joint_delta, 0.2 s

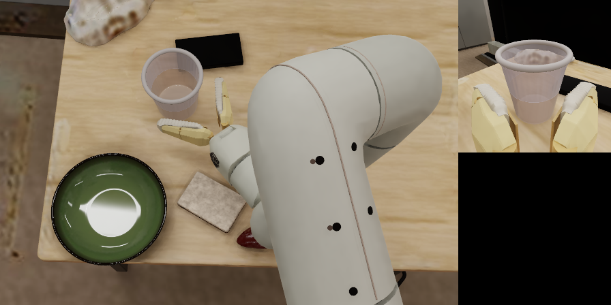R joints 20 58 24 124 -2 -79 -199, 595 111 78, 73 65 -20, 66 -75 0, 114. Camera 157 23 1089, 33 2 -94, 5 -100 0

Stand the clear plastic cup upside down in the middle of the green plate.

R512538488459493507501501
